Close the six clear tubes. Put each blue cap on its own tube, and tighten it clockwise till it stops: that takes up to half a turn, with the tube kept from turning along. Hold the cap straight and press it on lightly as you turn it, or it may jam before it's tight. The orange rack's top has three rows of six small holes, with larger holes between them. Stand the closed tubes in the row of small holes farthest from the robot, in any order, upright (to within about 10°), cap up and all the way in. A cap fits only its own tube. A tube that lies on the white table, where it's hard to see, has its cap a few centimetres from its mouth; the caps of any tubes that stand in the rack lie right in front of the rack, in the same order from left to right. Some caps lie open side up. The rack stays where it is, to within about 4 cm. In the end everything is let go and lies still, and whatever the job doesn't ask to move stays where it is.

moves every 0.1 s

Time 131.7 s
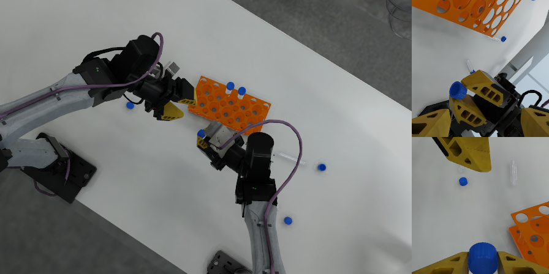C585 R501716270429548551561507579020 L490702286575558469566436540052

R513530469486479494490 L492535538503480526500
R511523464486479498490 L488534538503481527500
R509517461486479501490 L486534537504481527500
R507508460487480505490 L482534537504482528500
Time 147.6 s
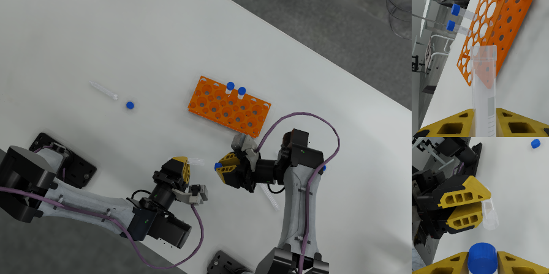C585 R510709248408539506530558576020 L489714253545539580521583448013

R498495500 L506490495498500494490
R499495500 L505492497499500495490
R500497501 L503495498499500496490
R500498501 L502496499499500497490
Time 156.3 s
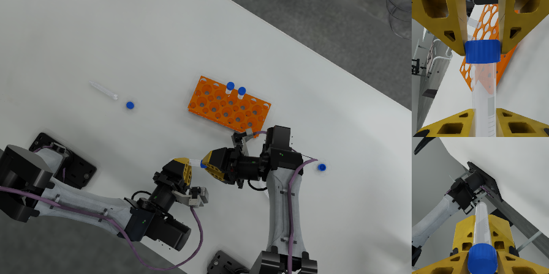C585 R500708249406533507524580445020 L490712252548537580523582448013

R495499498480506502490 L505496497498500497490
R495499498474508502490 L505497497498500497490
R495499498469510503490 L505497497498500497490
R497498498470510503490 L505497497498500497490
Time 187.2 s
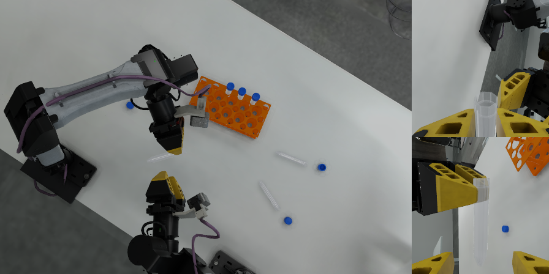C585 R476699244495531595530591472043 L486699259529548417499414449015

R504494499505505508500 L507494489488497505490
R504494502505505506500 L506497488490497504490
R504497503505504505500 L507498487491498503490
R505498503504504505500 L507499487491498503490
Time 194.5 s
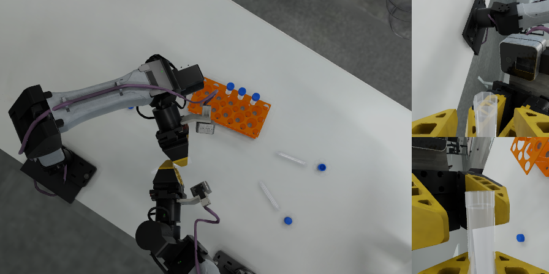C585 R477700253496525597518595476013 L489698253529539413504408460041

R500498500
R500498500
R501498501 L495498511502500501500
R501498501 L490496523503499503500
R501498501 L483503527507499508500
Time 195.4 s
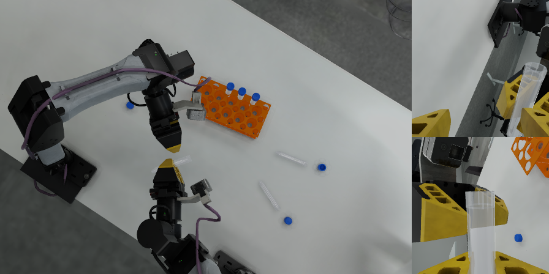C585 R478701254495526596523594475013 L481705263525552418520415452052

R500507508494486477490 L468528523522492521500
R498508506494483475490 L471524527524491519500
R498509505494482475490 L472524530524489519500
R499509504495481475490 L472525531524487519500
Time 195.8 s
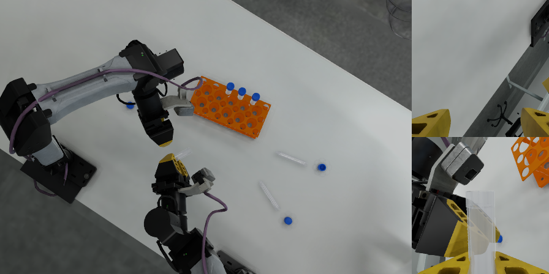C585 R479704256489534593546585475013 L473712268519570431539430440052

R499508503495480475490 L472525532524486519500
R499506502496479475490 L473523534524485518500
R499504501497479476490 L474520535525484517500
R499503500498478477490 L473519536525483516500
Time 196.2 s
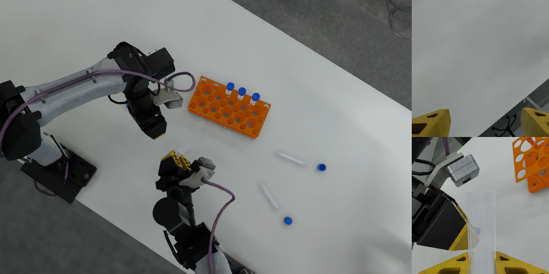C585 R480708257481543589568570480013 L465720275513584447557450434052

R499502499498477478490 L473517537525482515500
R499501499499476478490 L473514538525481514500
R499500498500476479490 L474513539525480514500
R499500496501475480490 L473511539526479513500
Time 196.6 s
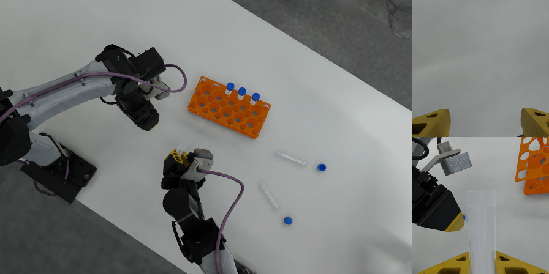C585 R482711258474550582584554494013 L457725283507594465572471437052

R499499495501475481490 L473509539526479512500
R500498495502474481490 L474508538526479511500
R499496494503473482490 L475506537525479510500
R499496493505473483490 L480510532522482507500
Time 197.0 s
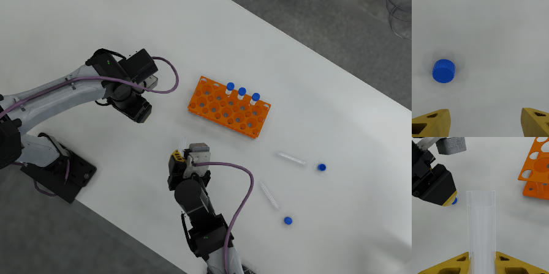C585 R485712258466556575592538513013 L450730289501599483584490446052

R499495491505473485490 L484512528519485505500
R497494492505479489490 L490508523515489503500
R498492492505478490490 L495501519512493502500
R498491492506476490490 L498496516510495501500
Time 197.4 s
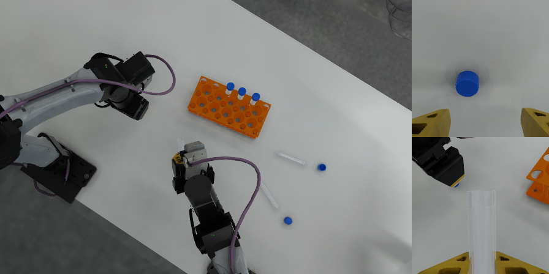C585 R486713256459559570591527530013 L447733292498600491588497452052

R501490491508474489490 L497495513508496501500
R500489489509472489490 L496495511507496501500
R499489487510472490490 L496495510506496501500
R498488487511472491490 L496495510506496501500
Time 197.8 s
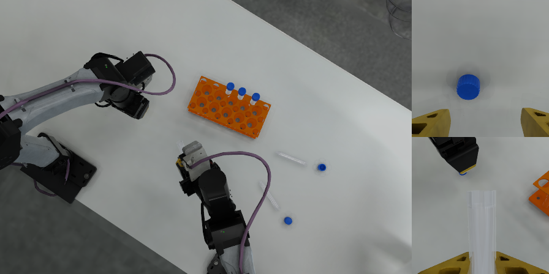C585 R489713256450561562583514553013 L448733293499600492588498453052

R497488488509477494490 L496494510506496501500
R496488488509478495490 L496495510506496501500
R497487488510479496490 L496495510506496501500
R498487488510480497490 L496495509506496501500
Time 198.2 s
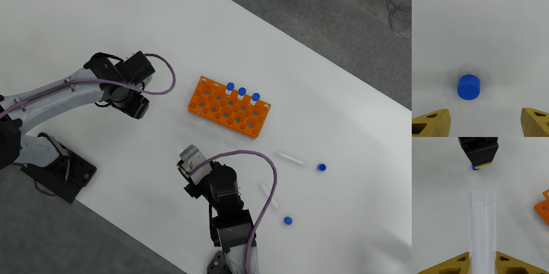C585 R490712254444560557574506567013 L448733293499600492588498453052

R498488489508485498490 L496495509506497501500
R496489491506489500490 L496495509506497501500
R495490493504493501490 L496495509506497501500
R496491495503495501490 L496495509506497501500
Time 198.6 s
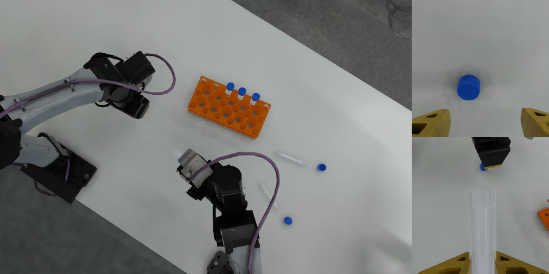C585 R490711253440559554566500575013 L448733293499600493588498453052

R498491496502496502490 L496495509506497501500
R498491496502497502490 L496495508505497501500
R498491496501497502490 L497496506504498501500
R498492496501498502490 L498498503
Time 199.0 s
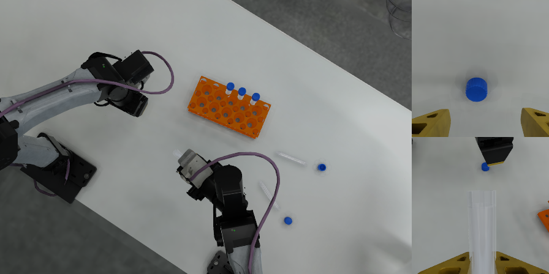C585 R490710253439559553566499576013 L447732295498600497589500455052

R498492496501498502490 L499499502
R498492496501498502490 L499499501
R498492496501498502490
R498492496502498502490
R498492497502498502490
R498492497502498502490
R498492497502498502490
R498492497502498502490 L498506500
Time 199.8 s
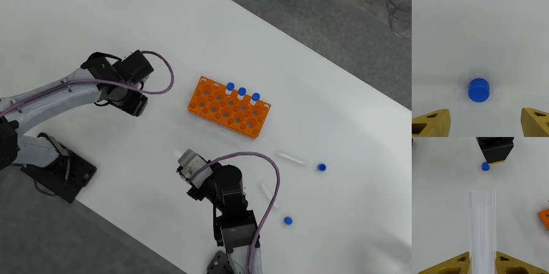C585 R490710253439559553565500576013 L447732295498600498589501455052

R498492496502498502490 L496513499
R498493497502498502490 L495515499
R499495498 L497515500
R499498498 L501512502
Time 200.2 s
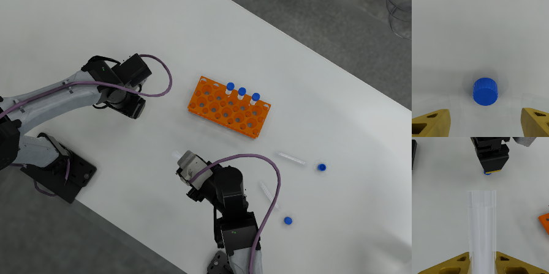C585 R490709252438557553565499576013 L444736294496600497590502455052

L502512502
L501511502
L500512501
L500513501
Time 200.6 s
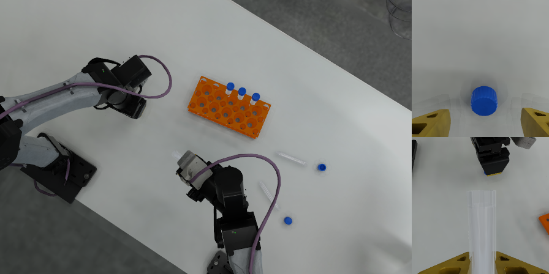C585 R490709252438557553564499576013 L445738295498600498590501456052

L500514500
L500513500
L499511500
L499509500
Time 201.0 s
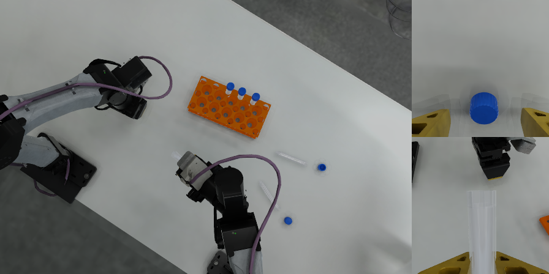C585 R489708252437557553564499577013 L445740295499600499590501456052

R501502500 L499508500
L498508499
L498508499
L498508498
L497507498
L497507498
L497507498
L497507498
L497507498
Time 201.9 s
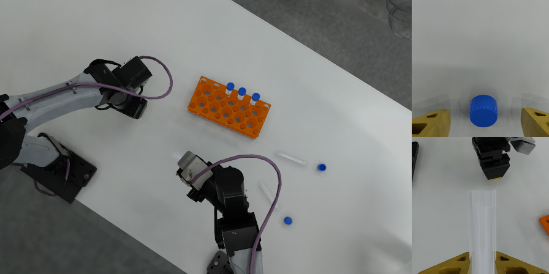C585 R489708252437557553564499577013 L445740295498600498590501456052

L498506499
L499504500
hold
hold
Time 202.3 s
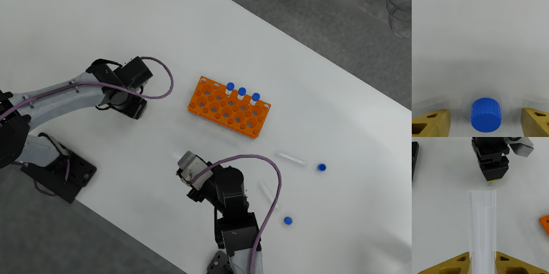C585 R489708252437557553564499577013 L445742295497600497590501456052

hold
hold
L500500500500500500492
L501500500500500499492
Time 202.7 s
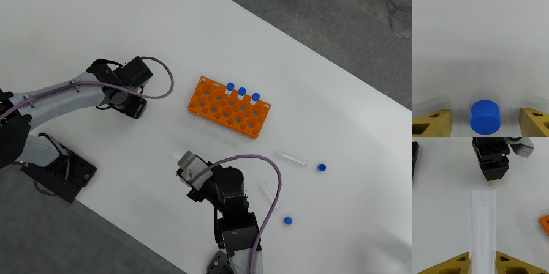C585 R489708252437557553564499577013 L445742295497600498589501455047

L501500500500500499484
L500500500500500500484
L500500499500500500484
L500500499500500500484
